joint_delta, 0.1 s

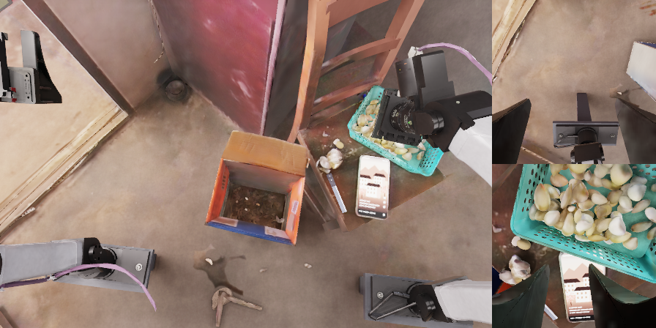R joints 20 96 72 -42 12 25, 349 -258 110, 44 -7 -89, -14 -99 0, 40. L joints 11 86 110 -87 5 9, 280 407 308, 46 0 -89, 1 -100 1, 87. Camera 67 -1 735, 27 7 -96, 10 -99 -4

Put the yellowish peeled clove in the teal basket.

R563565565448585716501
